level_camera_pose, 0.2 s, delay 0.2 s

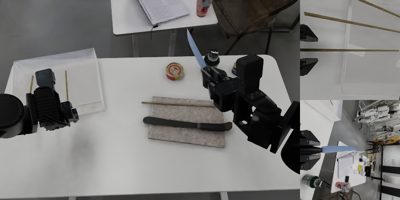R 166 543 370, -35 39 85, 93 0 38, 20. L -273 735 318, -8 97 23, 95 0 32, 34. Camera 873, 0 88 47, 100 0 0
R542636343465539585593500538020 L432684329492597523595500532034

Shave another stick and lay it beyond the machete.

R542636343466539585593500538000 L432686329492597523595500532000
